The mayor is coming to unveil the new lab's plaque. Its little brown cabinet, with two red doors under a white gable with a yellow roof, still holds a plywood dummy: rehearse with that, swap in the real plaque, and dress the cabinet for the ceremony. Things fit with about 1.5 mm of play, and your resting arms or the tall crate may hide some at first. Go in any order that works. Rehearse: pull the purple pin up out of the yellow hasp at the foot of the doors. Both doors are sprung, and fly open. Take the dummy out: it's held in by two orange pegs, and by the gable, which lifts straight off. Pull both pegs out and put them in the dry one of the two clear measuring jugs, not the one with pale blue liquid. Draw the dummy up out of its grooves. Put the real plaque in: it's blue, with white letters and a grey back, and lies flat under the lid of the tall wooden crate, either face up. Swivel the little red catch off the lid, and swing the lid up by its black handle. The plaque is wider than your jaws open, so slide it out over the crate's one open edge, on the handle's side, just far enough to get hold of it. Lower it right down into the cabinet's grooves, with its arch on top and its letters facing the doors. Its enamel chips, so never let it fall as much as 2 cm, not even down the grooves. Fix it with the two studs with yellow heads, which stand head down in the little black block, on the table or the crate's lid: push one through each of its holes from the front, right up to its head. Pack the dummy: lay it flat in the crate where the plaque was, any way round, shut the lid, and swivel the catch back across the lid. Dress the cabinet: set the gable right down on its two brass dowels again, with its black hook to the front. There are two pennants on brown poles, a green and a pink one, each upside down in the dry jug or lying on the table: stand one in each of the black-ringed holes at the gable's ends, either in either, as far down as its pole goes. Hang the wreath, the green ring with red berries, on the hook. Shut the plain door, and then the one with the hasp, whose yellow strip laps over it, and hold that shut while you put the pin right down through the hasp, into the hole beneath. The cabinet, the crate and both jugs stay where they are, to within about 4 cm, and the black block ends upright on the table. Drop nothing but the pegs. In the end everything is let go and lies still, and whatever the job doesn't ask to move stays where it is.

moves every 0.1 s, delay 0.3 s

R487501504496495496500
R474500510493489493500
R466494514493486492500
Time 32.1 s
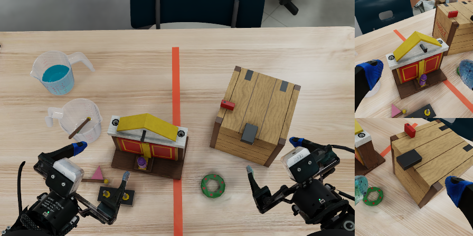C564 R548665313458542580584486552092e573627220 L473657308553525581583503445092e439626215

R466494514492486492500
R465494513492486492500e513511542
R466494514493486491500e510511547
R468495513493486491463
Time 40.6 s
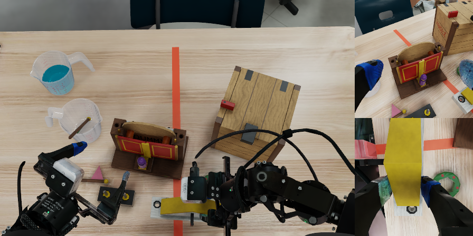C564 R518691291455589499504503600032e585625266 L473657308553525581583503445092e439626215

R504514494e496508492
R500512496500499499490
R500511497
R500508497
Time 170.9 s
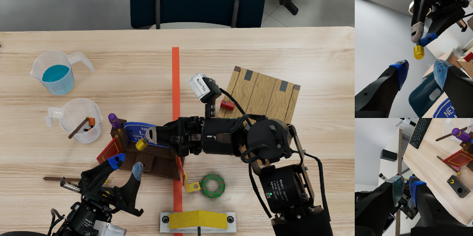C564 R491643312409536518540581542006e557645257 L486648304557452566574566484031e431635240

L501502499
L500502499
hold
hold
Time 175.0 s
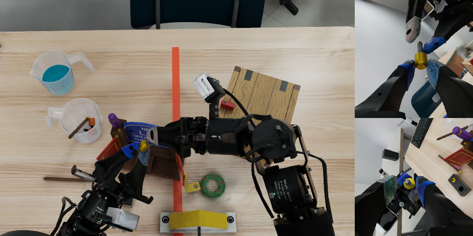C564 R494641312408536517539582541023e558645257 L491645309558453567572568485015e441640233

R501500498 L492525504492486510490
R501501498 L493523503492487510490
R501501498 L494523503492487511490
L494523502493487511490e523501483
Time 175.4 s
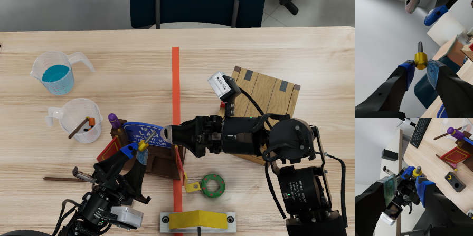C564 R498640312408536518540582541023e561645256 L489651311554462575567573488015e444640230

L494523502493487510490e529502483
L491525503492485510490
L492525503492486511490
L493525503492487511490
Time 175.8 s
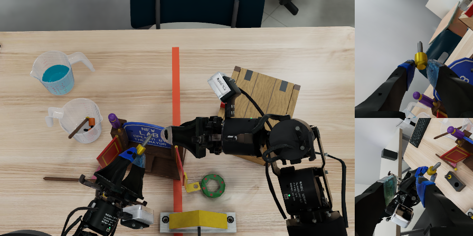C564 R498640311409536518541582541023e561645256 L487660313544478587556583492015e450640225

L493525504493487511490e524502496
L493525504493487511490e524503499
L492526505492486510490
L493524506493487510490
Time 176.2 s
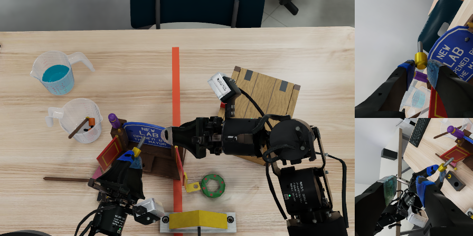C564 R498640311409537518541581541023e561645256 L484669315528494596543590493015e458641223

L496515505496492506490
L497512505497494504490e496505509
L496513505497493506490e493505510
L501511505497496506490
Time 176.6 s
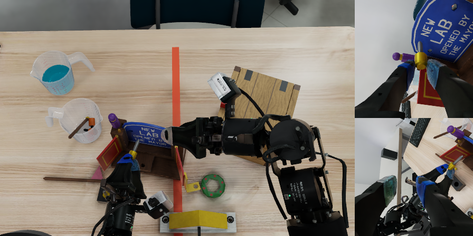C564 R498640311409537518541581541023e561645256 L481679316511506599531595490015e466642223

L500509504497497504490
L500507503498497503490
L500505504e488504510
L499503506e482504511
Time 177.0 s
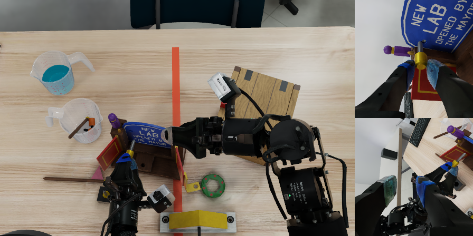C564 R498640311409537518541581541023e561645256 L479683318500511599526596489015e465644227

L501500506501503501490
L500501505
L500501503
L500501503
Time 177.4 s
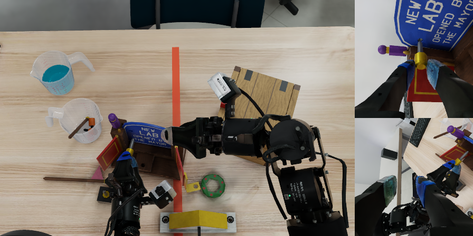C564 R498640311409537518541581541023e561645256 L479685320497513599525596488015e463645229

L500501502e490501506
L500501502e488501506
hold
hold
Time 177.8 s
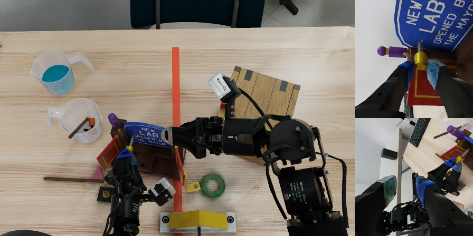C564 R498640311409537518541581541023e561645256 L478685321498513599525596488015e462645231

hold
hold
hold
hold
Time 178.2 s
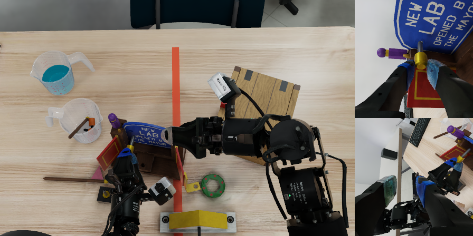C564 R498640311409537518541581541023e561645256 L479685322499512599524596488015e460645232

hold
L498501503
L497501505
L498501504
L499501504
L498502504
L498501504
L498501504
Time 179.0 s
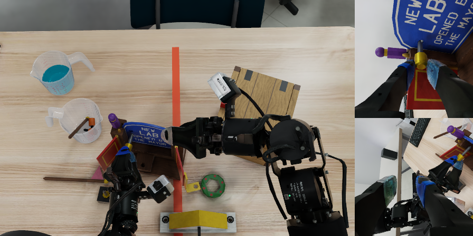C564 R498640311409537518541581541023e561645256 L478686323498512599524596488015e459646233

L499500504
L500501504
L501501504
L501501504
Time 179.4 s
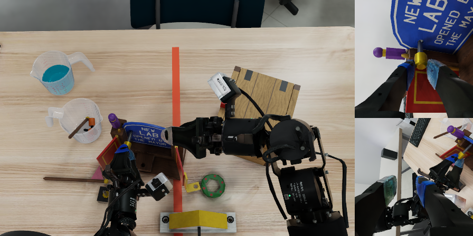C564 R498640311409537518541581541023e561645256 L477686324498512599524596488015e459646235

L502500506
L502500507
L502500507
L503500507
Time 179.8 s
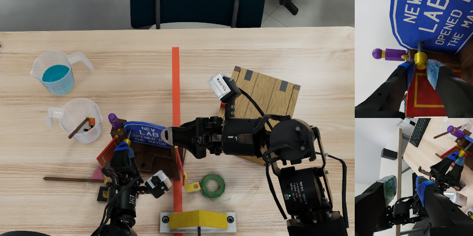C564 R498640311409537518541581541023e561645256 L477686326499512599524596488015e459646236

L503500508
L502500506
L501500506
L501500508
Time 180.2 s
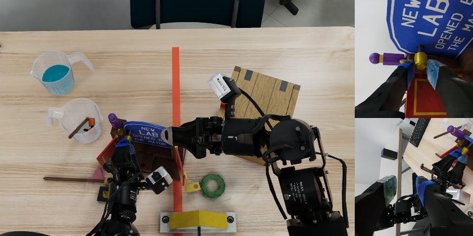C564 R498640311409537518541581541023e561645256 L477687328499512599523597488015e460647238

L501500508
L500500500
L500500500
hold
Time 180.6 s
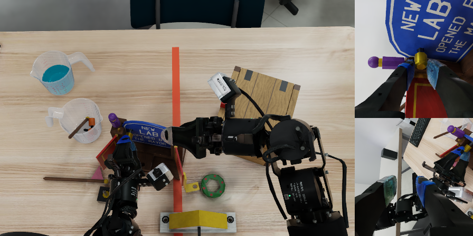C564 R498640311409537518541581541023e561645256 L477687330499512599523597489015e460647239

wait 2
L501501503
L501501506
L501500507
L500500500
L500500500
hold
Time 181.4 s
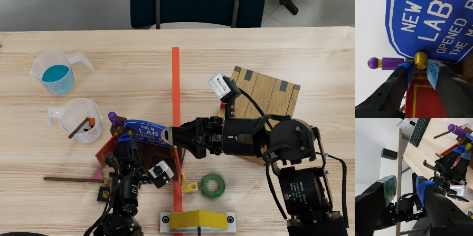C564 R498640311409537518541581541023e561645256 L477687331499512599524596489015e461648240

hold
L500501503
L500501506
L500500506
L500500500
L500500500
hold
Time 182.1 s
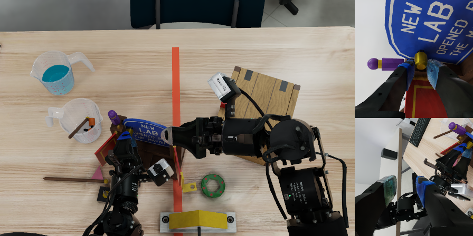C564 R498640311409537518541581541023e561645256 L477687332499512599524596489015e461648241

hold
L500501503
L500501505
L501500508
L501500509
L500500500
L500500500
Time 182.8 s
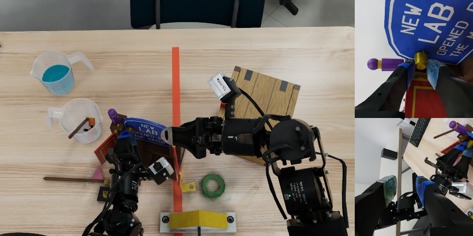C564 R498640311409537518541581541023e561645256 L478687333499512599524596489015e461648242

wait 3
L500500501
R492510497505497495500 L500500501500500500514
R484520495510494491500 L500500501500500500509
R480525492513492490500 L497499489500503500506
R480527492513492490500 L494498477500505500500
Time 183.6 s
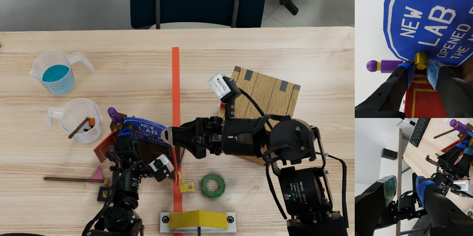C564 R498641311409538518542580543023e561645256 L478687334499512599524596488016e461648242

R481525492510493492500 L488494468498506498500
R484522493508494494500 L485489468497506494500
R486521495508494494500e499500500 L484485470497506494500
R486521495508495494500 L480486472496507494500
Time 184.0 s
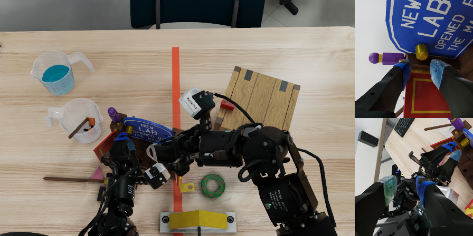C564 R492651308414548516547564561023e560645255 L476687329503513599525596487023e457647238

R487522495508495494500 L477487474496509493500
R487521495507495494500 L474488476496509494500e473474480
R490515495504496496500 L483492483496507497500e486482484
R488518496506496496500 L479497485497507498500
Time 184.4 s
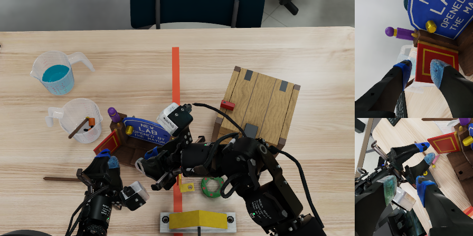C564 R487660306418554516548551572023e559645254 L468681318512517598534592480023e447640228

R485526496509495494500 L473499485497509497500
R485525493507494494500 L471503486496508500500
R485526494507494494500 L486503491497505501500
R483529496509494493500 L497502496e503500496
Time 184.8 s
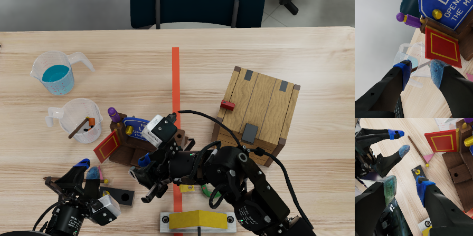C564 R483669304421559518547539579023e558646254 L459678312524519595538588473023e439632223

R485526495507495494500 L502501498e506502495
R485525497508495494500
R486526498509494494500 L502501497
R486524497507495494500 L502501497
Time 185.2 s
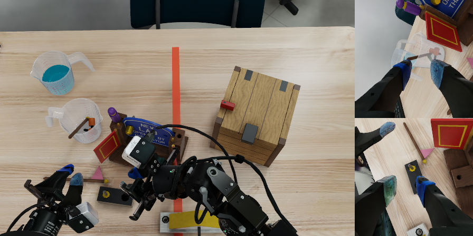C564 R477680302426565519544525586023e555646254 L453679309529522593536588468023e434629223

R491516499504497496500 L501501498
R491512500503498498500
R493512502504498497500
R493511501504498497500e497499511
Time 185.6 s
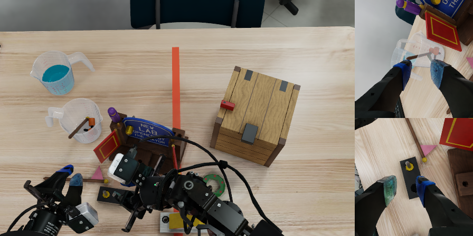C564 R473690300430568521539512591023e551647256 L454679309529522593536587468023e435629222

R493508502503498498500e498499511 Le506503497
R495507501503498498500 Le506503497
R496507501502499498500
R493505501502499499500
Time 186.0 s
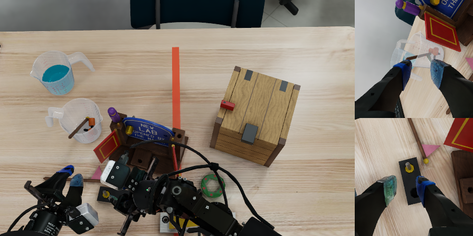C564 R470695300432570522536506593023e549647258 L454679309530522593536587468023e435629222

R494505502503499499500
R495504501
R497502501e500499507
R497499502e501499507
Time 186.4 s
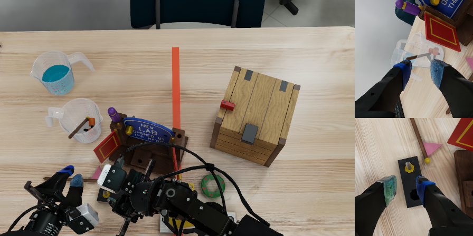C564 R469698300433571522535503594023e548647260 L454679309529522593536587468023e436629221

R498499502
R501501502
R501501502
hold
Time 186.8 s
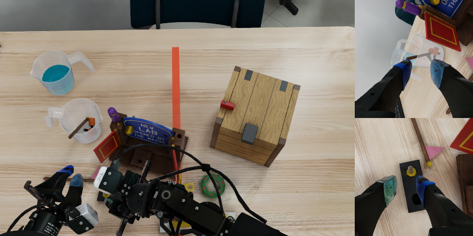C564 R468698299433571523534502594023e547647261 L454679309529522593536587468023e436629221

hold
hold
hold
hold
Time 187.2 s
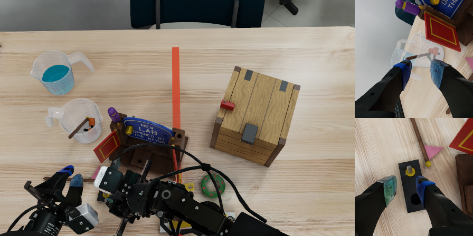C564 R468698300433571523534501594023e547647261 L454679309529522593536587468023e437629221

hold
R495505502
R490511504
R486513505
R485512505
R492508502
R496502500
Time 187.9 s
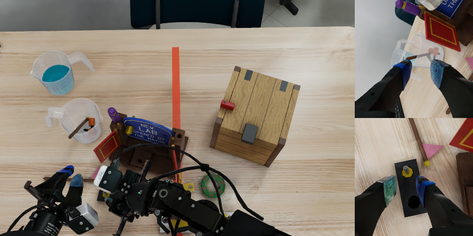C564 R466702301434571523535502594023e545646263 L454679309529522593536587468023e437629221

R498499499501499500477
R497498500501499500477
R497498500501499501491
R497498500501499501494
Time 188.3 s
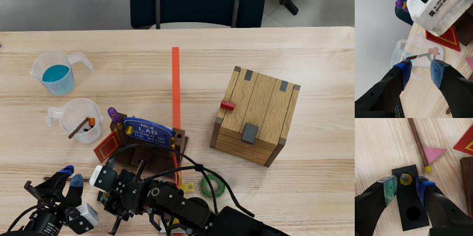C564 R464705302434571523535502594016e541646264 L454679309529522593536587468023e437629221

R497498499500499500494
R498499499500500500494
R498491500
R499483499
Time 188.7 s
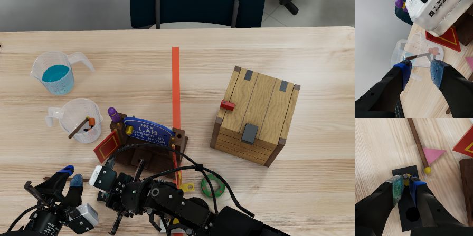C564 R464705302433571523534501594006e541646264 L454679309529522593536587468023e437629221

R499478501e511499505
R502481501e512498506
R503490501
R501495500
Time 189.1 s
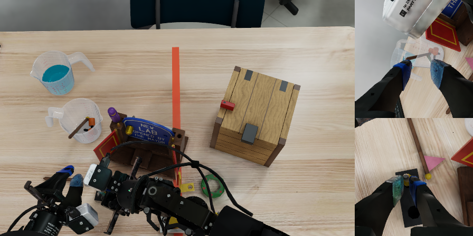C564 R462700302433570523533501594006e542646264 L454679309529522593536587468023e437629221

R503501499
R503501500
R503502500
R503502500
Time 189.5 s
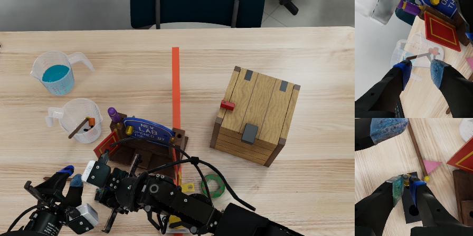C564 R462696302433570524533500594006e544646266 L454679309529522593536587468023e437629221

R502501500
hold
hold
hold
R507488505495503504495
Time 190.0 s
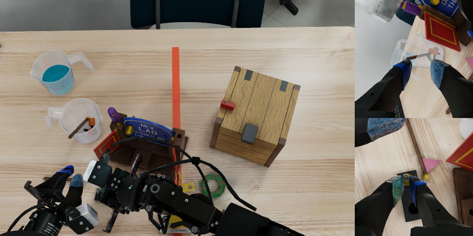C564 R463696302433571524534501594006e545646266 L454679309529522593536587468023e437629221

R513475510489506509495
R510480511493504507495
R508480510493504507495
R511473510489506509495
R510480511494505506495
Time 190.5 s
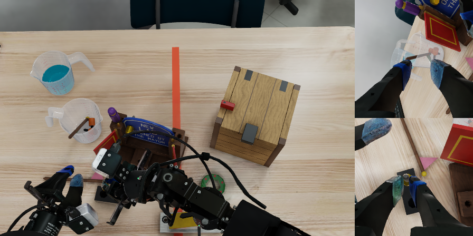C564 R466691305430568521539512591006e548646265 L454679309529522593536587468023e437629221

R509479510493504507495 L509489504506505499500
R512472510488506510495e512497504 L518478508512510497500
R518467517488509511495e514496504 L521472511515512496500
R517467517489508510495 L521472511515512496500
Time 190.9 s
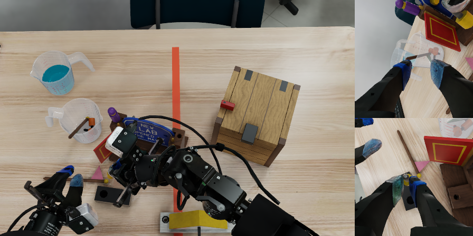C564 R470683308425564517543527586006e551645266 L454678309531521593536588468023e437630222

R516467517488508511495 L520472511515511496500e506511510
R516467517488508511495 L519472511515511496500e508513511
R517468517488509510495 L519472511516511496508
R517467517488509510495 L519473511515512496508
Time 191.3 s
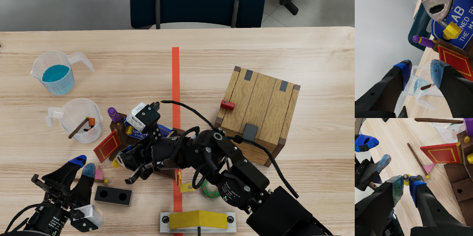C564 R476670312418555513545551573006e556644267 L463668311547502588536591479023e437632225

R517467516488508510495 L520472512515512496505
R517468516488508511495 L521472512516511496500
R517468516488509511495e491502502 L522472512516511495500e512515523
R518468516487509510495e486503502 L522473513515512495500e514515525
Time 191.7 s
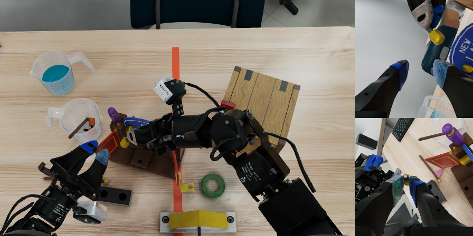C564 R482657319412545513544570555006e558643268 L471658315561482577538592491030e439637230

R513465515487508512495 L522474514515511496500
R513468514488508512495 L522474515515511496500
R508480511494505507495 L515484509509507497500
R502493504e492501502 L504493505504502499500
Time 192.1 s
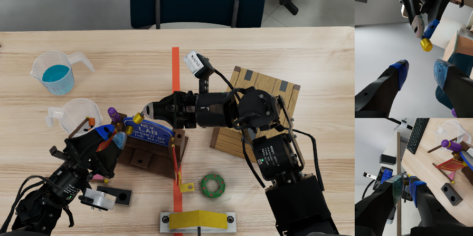C564 R490645325408536516539585534006e556643269 L480648319572463559543590503031e442642239

R499498500e492502500
R499499501
hold
hold
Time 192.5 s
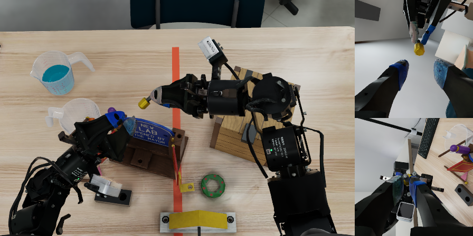C564 R492638328406530518534590525006e555643271 L485643322575456549546588509031e444644246

hold
hold
hold
hold
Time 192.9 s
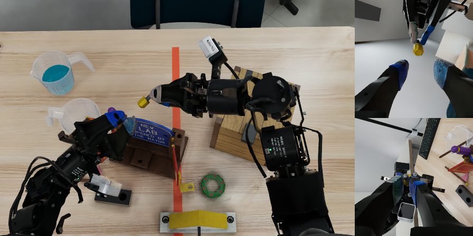C564 R492638328406530518534591525006e554643271 L485643322575456549546588509031e444644246

L505497504500499500500
L508495507
L509493507
L506495504
L506496503499499499500
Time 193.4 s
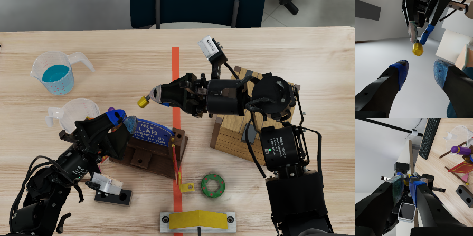C564 R492638328406530518534591525006e554643271 L485642323575456550546588510031e444644247

L506497504
L507496503
L506496504
L506495504e509504501
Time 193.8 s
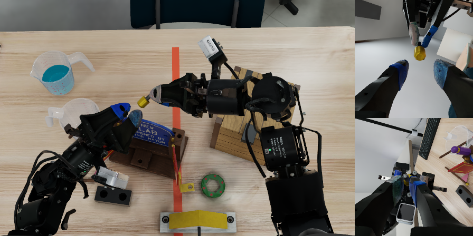C564 R492638328406530518534591525006e553643271 L488641325574456551546588510031e445645248

L505497503e509504500
L501497502
hold
L501499500500500500469
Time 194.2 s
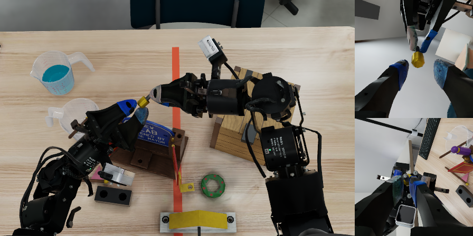C564 R492638328406530518534591525006e553643271 L490640326574456551546588509031e447645248

L501499500500500500469
L501499500500500500483
L501500500500500500485
L501500500500500500485
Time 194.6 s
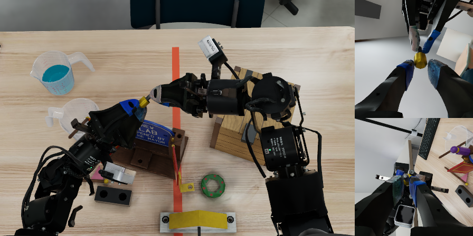C564 R492638328406530518534590525006e553643271 L490639326573456551547588510016e448646248

L500500500500500500485
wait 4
R500499500500500500518
R500499500500500500518
R500499500500500500513
hold
hold
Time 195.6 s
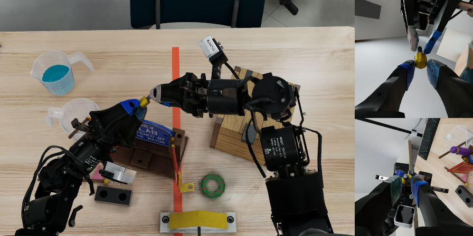C564 R492638328406530519534591525016e553643271 L490639326574456551546588510016e448646248

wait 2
R513496497
R526493494
R528501491505503494500 L501514497497494505490
R521510487509504489500e509504478 L502529493495488510490
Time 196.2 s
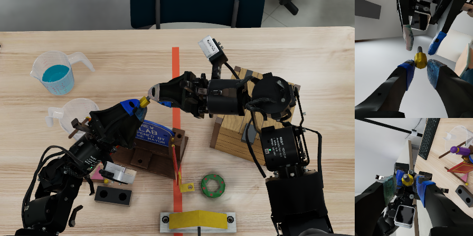C564 R493637328406530518533591525023e554643270 L490639326574456551546588510016e448646248

R512518483512503487500e505506473 L503536488493486511490
R507521484513504487500 L503535488493485510490
R503525482512504487500 L502534487494485510490
R500526480512503487500 L502534487493485510490e522498473
